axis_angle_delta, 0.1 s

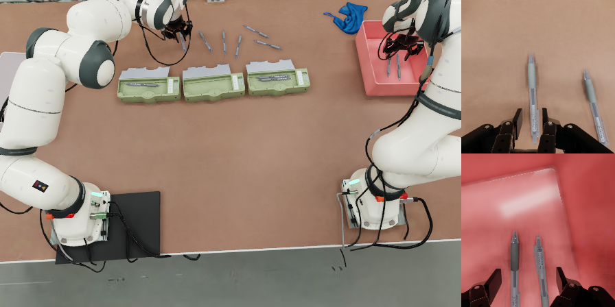R 564 -765 30, -4 -12 -99, -26 -96 12, 73. L 710 169 40, 15 -8 -99, 15 -98 10, 30. Camera -247 -3 1105, 35 -2 -94, -5 -100 0

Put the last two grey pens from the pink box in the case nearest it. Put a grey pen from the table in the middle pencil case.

right position: -0.1 -0.1 0.2; rotation: 0.26 -0.12 0.96 0.5; gripper: 7.3
left position: 0.1 0.2 0.2; rotation: 0.22 -0.97 0.08 0.3; gripper: 3.0
